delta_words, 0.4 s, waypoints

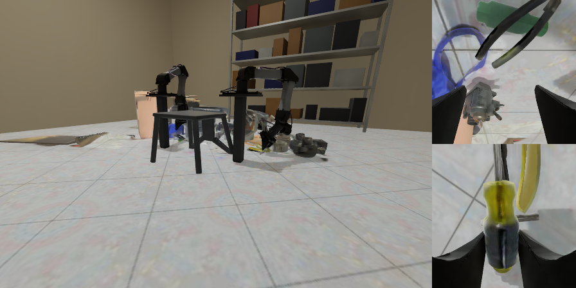R 337 322 1202, -51 78 36, 72 16 67, 36. L -348 251 1606, -1 100 0, 16 0 -99, 83. Camera 366, 0 24 97, 100 -1 0

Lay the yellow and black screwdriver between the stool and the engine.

R left 49 up 67 away 50 tipaway 1 cw 7 tipright 2 close 17 L right 0 close 1
